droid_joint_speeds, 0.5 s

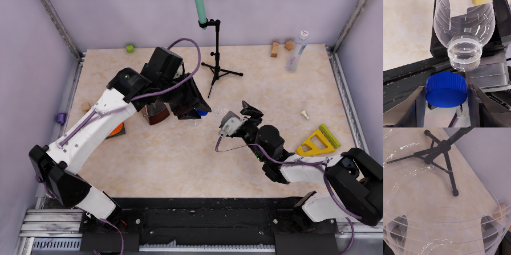R joints 40 78 19 56 11 -45, 328 -109 169, 87 48 -6, 38 -60 71, 59. L joints -39 89 95 -57 14 -60, 254 7 291, 32 -58 -74, 14 -75 65, 32. Camera -168 4 952, 48 4 -87, 1 -100 -4

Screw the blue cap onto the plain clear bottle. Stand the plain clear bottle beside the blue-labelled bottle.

[0.00, 0.00, -0.01, 0.00, 0.00, -0.01, 0.79, 0.01, 0.00, 0.00, 0.00, 0.01, 0.01, 1.00]
